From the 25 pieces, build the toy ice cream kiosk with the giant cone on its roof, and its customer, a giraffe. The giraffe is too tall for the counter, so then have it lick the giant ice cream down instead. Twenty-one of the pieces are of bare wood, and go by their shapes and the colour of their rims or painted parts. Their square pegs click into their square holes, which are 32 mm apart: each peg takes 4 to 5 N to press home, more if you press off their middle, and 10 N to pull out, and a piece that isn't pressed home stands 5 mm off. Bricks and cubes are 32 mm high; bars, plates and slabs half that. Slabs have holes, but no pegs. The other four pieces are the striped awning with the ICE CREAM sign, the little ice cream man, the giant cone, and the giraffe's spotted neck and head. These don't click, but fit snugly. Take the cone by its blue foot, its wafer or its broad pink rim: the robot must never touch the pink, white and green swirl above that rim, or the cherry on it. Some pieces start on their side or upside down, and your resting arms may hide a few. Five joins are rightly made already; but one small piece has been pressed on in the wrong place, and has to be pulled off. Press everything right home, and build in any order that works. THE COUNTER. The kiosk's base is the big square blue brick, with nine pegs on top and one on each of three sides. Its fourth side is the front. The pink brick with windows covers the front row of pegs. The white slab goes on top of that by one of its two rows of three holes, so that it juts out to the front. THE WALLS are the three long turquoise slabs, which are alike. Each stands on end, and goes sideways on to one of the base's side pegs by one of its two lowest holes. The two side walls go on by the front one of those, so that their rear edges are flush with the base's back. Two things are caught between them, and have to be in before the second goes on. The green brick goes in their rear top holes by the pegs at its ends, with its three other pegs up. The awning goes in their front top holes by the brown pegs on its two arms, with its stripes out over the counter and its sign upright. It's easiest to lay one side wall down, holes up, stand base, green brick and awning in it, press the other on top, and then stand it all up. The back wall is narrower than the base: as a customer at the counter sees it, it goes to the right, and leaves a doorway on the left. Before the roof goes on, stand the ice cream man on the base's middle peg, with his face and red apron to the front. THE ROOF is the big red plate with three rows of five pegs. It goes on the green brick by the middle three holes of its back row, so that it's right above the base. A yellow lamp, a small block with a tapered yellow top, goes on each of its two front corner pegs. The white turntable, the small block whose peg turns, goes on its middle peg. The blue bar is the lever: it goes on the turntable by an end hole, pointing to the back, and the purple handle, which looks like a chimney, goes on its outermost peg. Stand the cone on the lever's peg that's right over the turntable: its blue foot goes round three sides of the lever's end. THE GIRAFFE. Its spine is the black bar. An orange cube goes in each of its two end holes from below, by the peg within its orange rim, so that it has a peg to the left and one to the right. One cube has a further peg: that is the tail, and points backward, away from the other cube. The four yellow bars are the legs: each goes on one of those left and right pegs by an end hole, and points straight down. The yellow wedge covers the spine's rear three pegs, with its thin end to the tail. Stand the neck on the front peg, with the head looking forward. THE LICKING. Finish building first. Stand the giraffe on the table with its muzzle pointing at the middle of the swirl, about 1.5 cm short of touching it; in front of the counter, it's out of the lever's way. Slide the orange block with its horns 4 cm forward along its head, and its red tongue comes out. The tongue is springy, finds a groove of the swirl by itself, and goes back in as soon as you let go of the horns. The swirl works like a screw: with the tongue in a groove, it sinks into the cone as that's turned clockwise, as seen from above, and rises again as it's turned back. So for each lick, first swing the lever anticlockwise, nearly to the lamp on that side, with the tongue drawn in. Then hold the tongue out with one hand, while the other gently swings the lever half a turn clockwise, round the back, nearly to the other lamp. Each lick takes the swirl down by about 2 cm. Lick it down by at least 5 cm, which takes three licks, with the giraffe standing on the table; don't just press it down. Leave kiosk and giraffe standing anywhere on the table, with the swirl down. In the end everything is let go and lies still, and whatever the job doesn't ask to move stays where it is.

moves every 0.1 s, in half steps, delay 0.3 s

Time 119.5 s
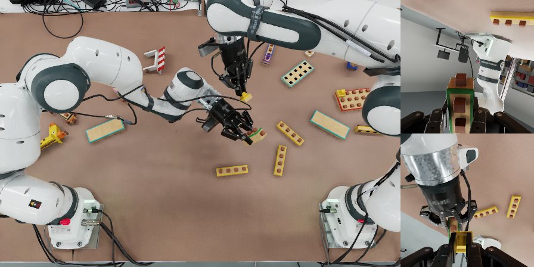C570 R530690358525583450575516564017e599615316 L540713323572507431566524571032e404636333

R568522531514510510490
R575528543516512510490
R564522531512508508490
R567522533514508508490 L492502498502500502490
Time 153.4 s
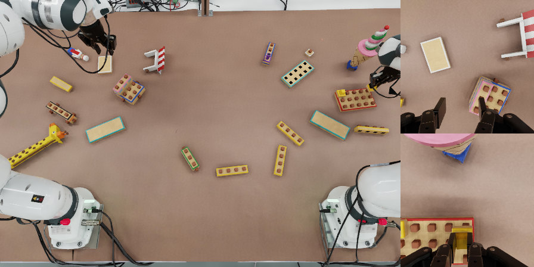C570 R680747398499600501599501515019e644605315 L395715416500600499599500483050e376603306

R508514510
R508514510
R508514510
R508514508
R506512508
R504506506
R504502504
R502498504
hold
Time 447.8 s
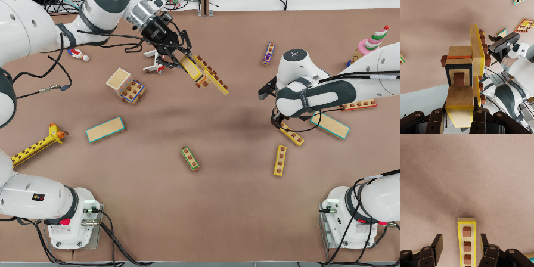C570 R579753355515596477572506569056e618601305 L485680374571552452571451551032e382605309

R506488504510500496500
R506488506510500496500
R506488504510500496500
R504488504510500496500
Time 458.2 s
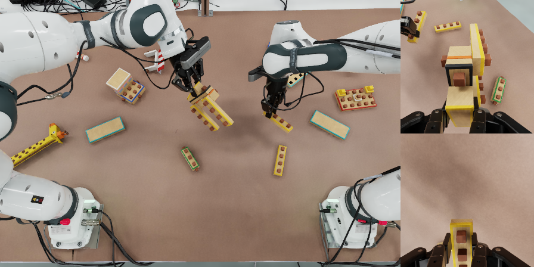C570 R561736358500585447569539561031e617607315 L490699360535584459437489423032e387604305

R424420499467492555490 L510502498512514494490
R424420499469492558490 L510502500510510496490
R424420501473492560490 L510500500508508496490
R426418501475492562490 L510498502508504498490
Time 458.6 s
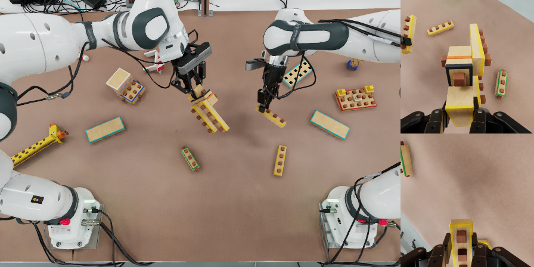C570 R552728359484574434558561554031e618610321 L491700360534585460428496431032e387604305

R430416501477494564490 L510498502506504498490
R432414503479494564490 L508498502506502498490
R434414503481494564490 L508498502
R434414505483494566490 L508498502
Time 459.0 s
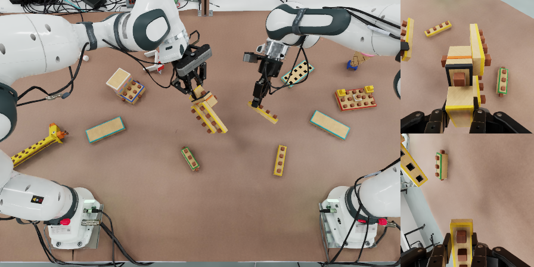C570 R543721360470560426540578547031e619615327 L491700360533586461426498433032e387604305

R436414505485494566490 L508498502
R438414505487494568490 L508498502
R440412507489496568490 L506498500
R442412507489496568490 L504498500
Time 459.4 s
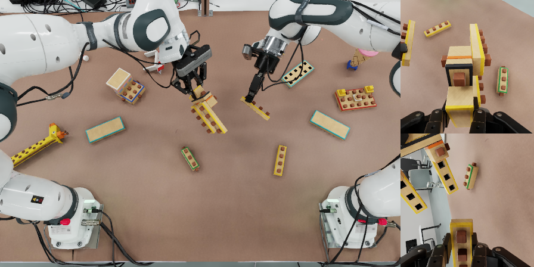C570 R535714361459545421519589541031e621619332 L491700360533586461425499434032e387604305

R444412507491496568490
R460424505493498554490
R466430505495498550490
R470430504495500550490
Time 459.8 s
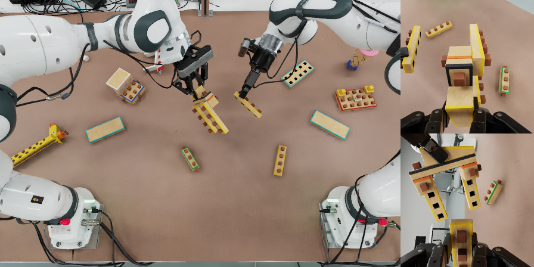C570 R527708362451530418494593537031e622624337 L492700360533586462425500434032e387604304

R472430502495500550490
R474432502495500548490
R476434502497500538490
R476434504498500530490
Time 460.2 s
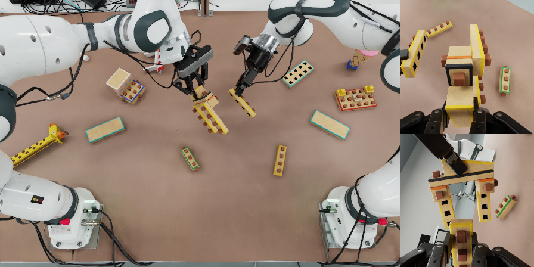C570 R523705362447520417479591536031e623628340 L492700360533587463425500434032e387604304

R476434502498500524490
R480434502500502522490
R482438498498502520490
R482442496498502518490
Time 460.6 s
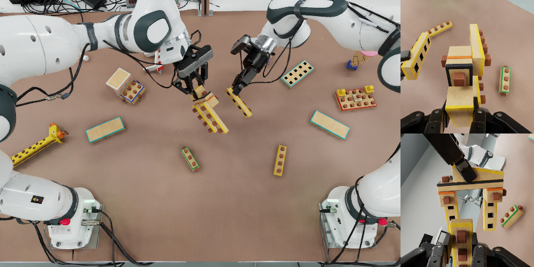C570 R521703362446515417472589535031e623630341 L492700360533587463425500434032e387604304

R484446494498502518490
R484448494498502518490
R486450494500502518490
R486452496500502516490
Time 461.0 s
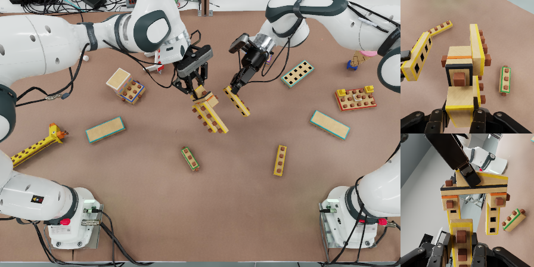C570 R520702362446514417470589535031e622630341 L492700360533586463425500434032e387604304

R488452496500502516490
R488452496500502516490
R488452496500502516490
R488452496500502516490
R488454496500502516490
R494460496500502514490
R502470498500500510490
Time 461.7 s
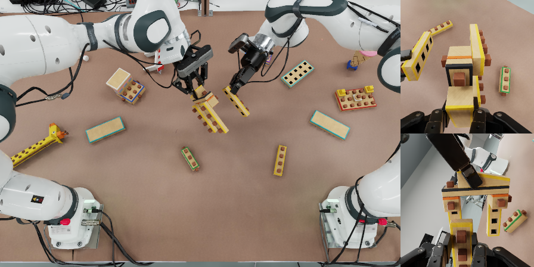C570 R518700362446513417469589534031e622630341 L492700360533587463425500433032e387604304

R506476500500500508490
R508476500500500506490
R506478500500500506490
R506478500500500506490
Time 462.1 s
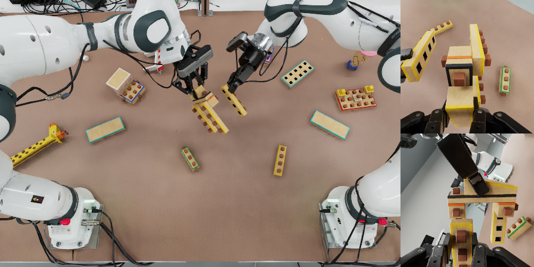C570 R517698361445511417466588534031e622630341 L492700360533587463425500433032e387604304

R506478500500500506490
R506478500
R506478500
R506482500
R504488500
R502494498
hold
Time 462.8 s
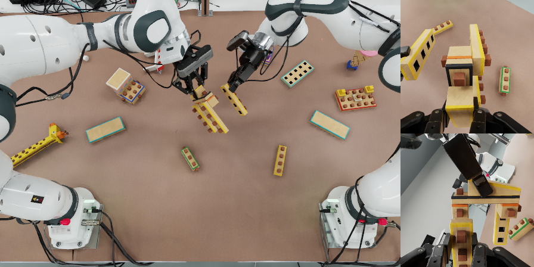C570 R517696361445510417464587534031e623630341 L492700360533587463425500433032e387604304

R500500496
R500502496
R500502496
R496500492
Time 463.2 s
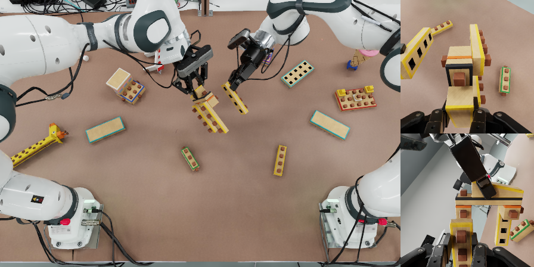C570 R518695362445509417463587534031e623629341 L492700360533587463425500433032e387604304

R492498488502500496490
R488500482
R482502478
R478504476
R476508478
R478510482
R480512484502502496490
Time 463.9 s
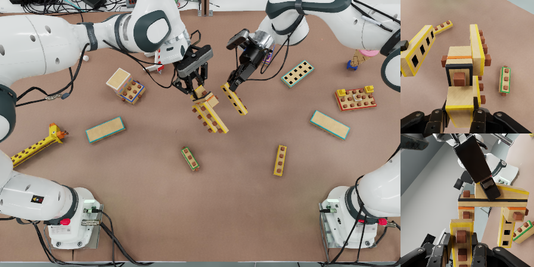C570 R516694360446509416463587533031e623629341 L492700360533587463425500433032e387604304

R480512486502504496490
R480512488502504496490
R482512488504504496490
R484510490504502496490
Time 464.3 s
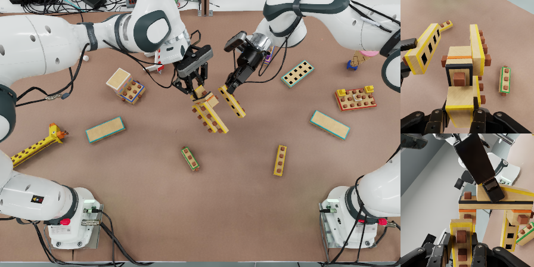C570 R514693357446509416463587533031e622628340 L492700360533587463425500433032e387604304

R486510492504502496490
R488510494504502496490
R490512496504502496490
R490512496
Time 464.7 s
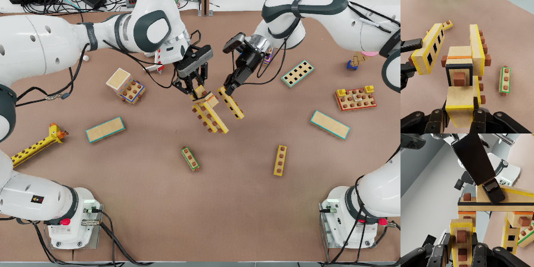C570 R513693356446509416463587533031e622628340 L492700360533587463425500433032e387604304

R490512496
R490512496
R490512496
R492510496
R496506498
hold
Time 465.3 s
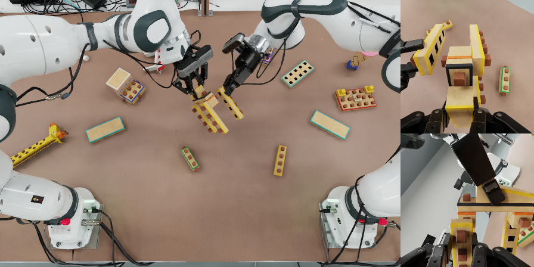C570 R513694356446510417464587534031e622627339 L492700360533587463425500433032e387604304

hold
R504502504
R502502504
hold
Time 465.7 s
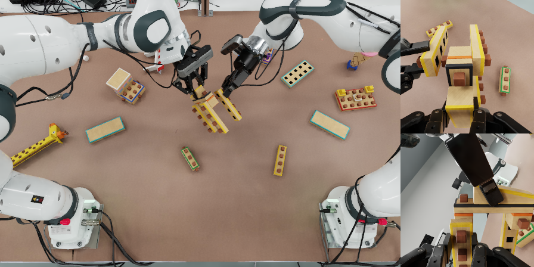C570 R512695355446511417464587535031e621627339 L492700360533587463425500433032e387604304

hold
hold
hold
R498500498
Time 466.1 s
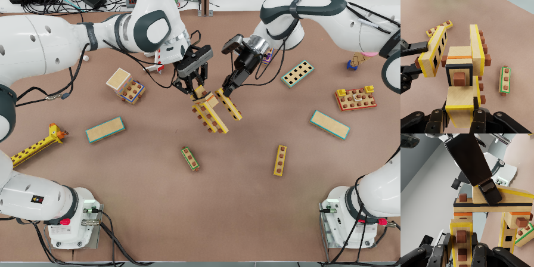C570 R512695355445511417465587535031e621627339 L492700360533587463425500433032e387604304

R496500496
R496500496
R496500496
hold
R498500498
hold
R498500498
hold
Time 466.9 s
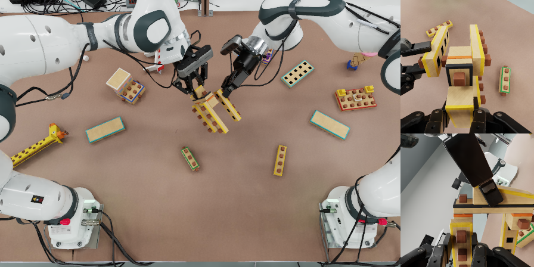C570 R511695355445511417465587535031e620627339 L492700360533587463425500433032e387604304

hold
hold
R498500498
hold
hold
hold
hold
R498500498
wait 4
R498498498
hold
hold
R498500498
R496500498
R496500496
R494500494
R492498494 L502500502
R490498492
R490498492 L504500504
R492498492 L506500506
R490498492 L510500508
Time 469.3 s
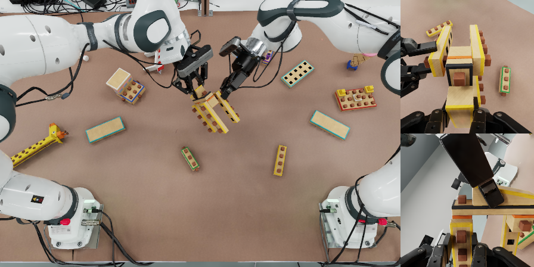C570 R510695353445511417465587535031e620626338 L492700360533587463425500433032e387604304

R488498490 L512500510
R490498490 L514500510
R490498490 L514500510
R492498490 L514502510
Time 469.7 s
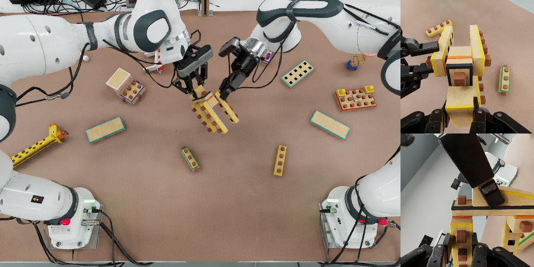C570 R509695353445511417465587535031e620626338 L491700360533587463425500434032e387604304

R492498492 L514502510
R492498492 L514502510
R492498492 L514500510
R492498492 L514500510
R492498492 L514500508
R492498492 L512500508
R494498494 L512500508
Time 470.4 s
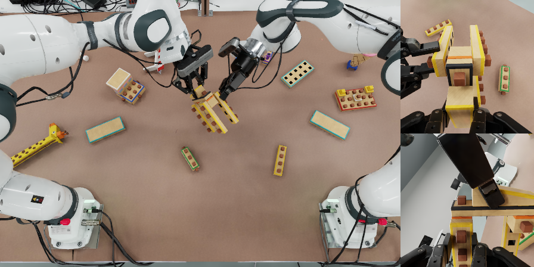C570 R509695353445512417465587535031e620626338 L492700360532587463425500434032e387604305

R496498496 L512502508
R496498496 L512500508
R496496496 L512500508
R496496496 L512500508
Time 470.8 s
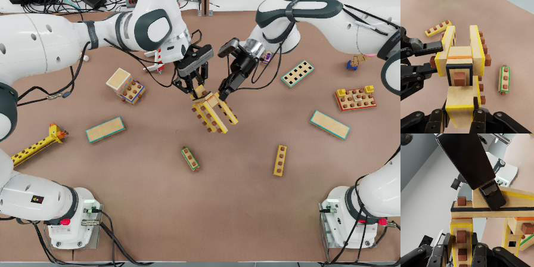C570 R508695352445511417465587535031e620626338 L492700360532587462425499434032e388604305

R498496500 L506500504
R502498502 L502500500
R502498502
R504498506 L498500496500498500490
R508498508 L494500494
R508498508 L492500492
R510498510 L490500490
R510498510 L490500490
R510498510 L490500490
R510498510 L490500490
R510498510 L490500490
R510498510 L490500490
R510498510 L490500490
R510498510 L490500490
R510498510 L488500490
R508498510 L488500490
R506500510 L488502490
R506502508 L488504490
R506502506 L488504490498506502490
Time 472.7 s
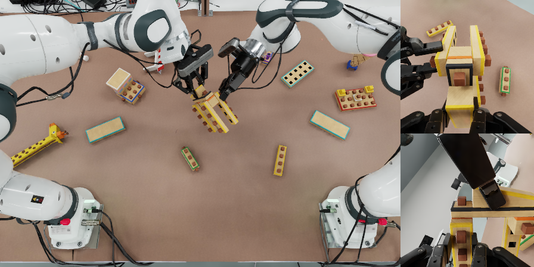C570 R509695352445511417465587535031e620626338 L492699360534587463426500433032e387604304

R506504506 L488506490498506502490
R506504506 L488506490498506502490
R504500504 L492502492500502502490
R502498504 L496500496500500500490
R502498504500500502519 L496500496
R502498504500500502519 L496500496
R502500502500500502519 L496502496
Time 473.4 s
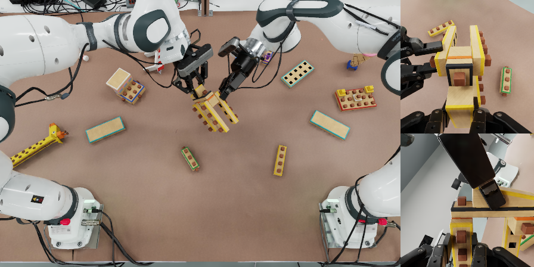C570 R509695353445511417465587535031e620626338 L492699360534587464426500432032e387603304

R502500502500500500513 L496500496
R498504496 L500496502
R496506490 L504490506
R494506488 L506490508
